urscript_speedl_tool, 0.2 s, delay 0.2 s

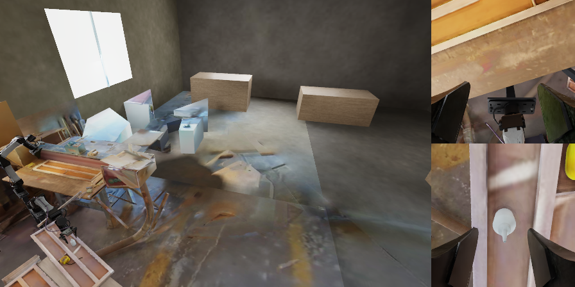R -1165 1521 1099, 50 81 -31, -53 0 -85, 62. L -1937 1256 1936, 28 89 35, 82 -2 -58, 87. Camera 1556, 0 50 87, 100 0 0

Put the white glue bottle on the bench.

speedl(in_tool([0.000, 0.004, 0.025, 0.01, -0.03, 0.01]), a=5) # right
rq_move(75) # right
speedl(in_tool([0.000, 0.000, 0.000, 0.00, 0.00, 0.00]), a=5) # left
rq_move(0) # left
